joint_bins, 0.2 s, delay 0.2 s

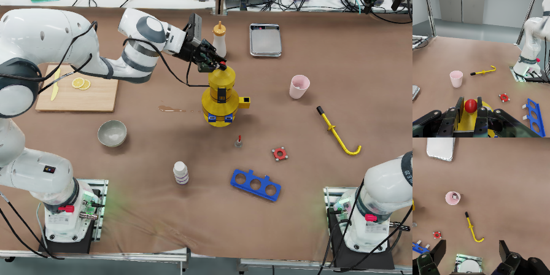R joints 12 -4 -8 -96 -1 86 -7, 506 -494 455, -10 -1 -100, 19 -98 -1, 84. L joints -9 7 -34 -123 -84 143 108, 405 -12 311, -4 -87 -49, -100 -1 9, 22. Camera -285 17 1158, 44 2 -90, 3 -100 -1

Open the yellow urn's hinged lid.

128 128 128 128 128 128 128 253 130 145 133 148 147 106 95 0
